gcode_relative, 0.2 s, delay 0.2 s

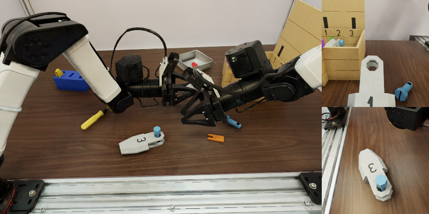R 154 -46 96, -4 89 -46, 98 -6 -20, 35. L 280 -74 93, 0 -100 -1, -100 0 0, 43. Camera -215 10 454, 75 1 -66, -1 -100 -3

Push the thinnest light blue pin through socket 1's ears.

T1 G91 G1 X-0.1 Y1.3 Z-1.4 A0.0 B-0.3 C0.3 S35.4
T2 G91 G1 X0.0 Y0.0 Z0.0 A0.0 B0.0 C0.0 S0.0
